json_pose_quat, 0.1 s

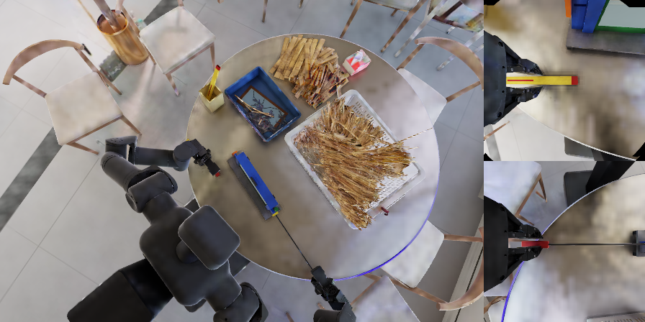R 287 -460 71, 1 16 -99, 100 -9 0, 20. L 212 335 15, 0 0 -100, -100 -6 0, 31. Camera 182 -24 1450, 13 16 -98, 78 -62 0
{"right": {"position": [0.287, -0.460, 0.071], "rotation": [0.057, -0.736, -0.672, -0.060], "gripper": 0.020}, "left": {"position": [0.212, 0.335, 0.015], "rotation": [0.002, -0.728, 0.686, 0.000], "gripper": 0.031}}

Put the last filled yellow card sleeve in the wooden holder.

{"right": {"rotation": [0.057, -0.736, -0.672, -0.059], "gripper": 0.012}, "left": {"position": [0.214, 0.335, 0.015], "gripper": 0.000}}
